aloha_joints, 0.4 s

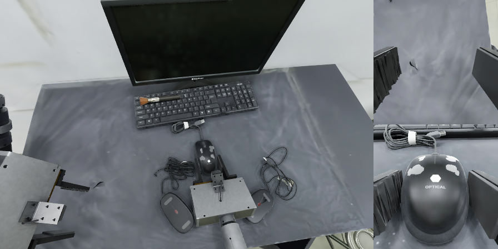R joints 15 78 -30 -25 30 -27 75, 643 -6 25, 40 80 -44, 89 -45 0, 61. L joints -8 90 -45 -102 -52 124 -56, 327 68 159, 18 -17 -97, -68 -74 0, 72. Camera 503 -50 555, 28 32 -91, 81 -59 4
[-0.136, 1.579, -0.782, -1.788, -0.908, 2.171, -0.982, 1.00, 0.259, 1.353, -0.516, -0.429, 0.525, -0.472, 1.304, 0.84]

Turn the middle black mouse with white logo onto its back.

[-0.139, 1.574, -0.784, -1.783, -0.909, 2.169, -0.975, 1.00, 0.279, 1.336, -0.520, -0.464, 0.528, -0.464, 1.294, 0.79]
